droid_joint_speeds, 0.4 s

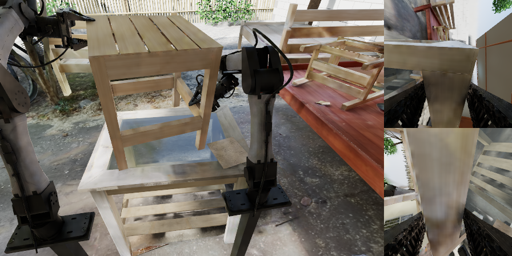R joints 0 114 92 -81 -58 -23, 341 -166 169, -10 85 -52, 21 -49 -84, 61. L joints 2 108 131 -59 74 -49, 407 164 452, 25 -95 -17, -6 -19 98, 67. Camera -345 -37 581, 79 -14 -59, -17 -99 0

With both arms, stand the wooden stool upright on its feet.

[0.03, 0.18, 0.04, -0.05, 0.05, 0.03, 0.77, 0.06, 0.11, -0.22, 0.11, 0.05, -0.03, 0.73]
